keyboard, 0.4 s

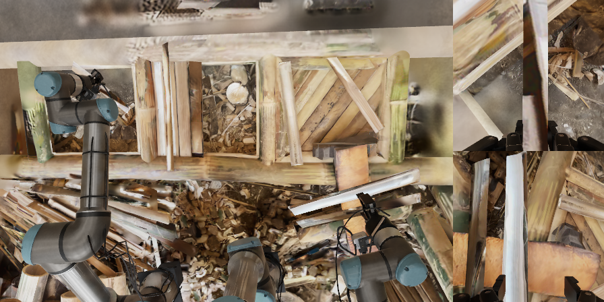R 269 1151 -287, -18 94 31, -29 -35 89, 72. L -702 1264 115, -1 100 6, -63 4 -78, 31. Camera 1446, -15 98 -10, 99 15 0

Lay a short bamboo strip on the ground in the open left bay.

L> a17 f5 s19 k1 q2 x31
